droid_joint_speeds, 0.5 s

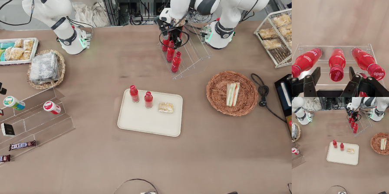R joints -26 -24 -43 -155 -23 135 22, 147 -353 174, 0 0 -100, -95 -30 0, 63. Camera 806 -494 950, -37 -3 -93, 0 100 -4

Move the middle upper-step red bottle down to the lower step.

[0.01, -0.20, 0.15, 0.34, 0.07, -0.54, -0.01, 0.21]
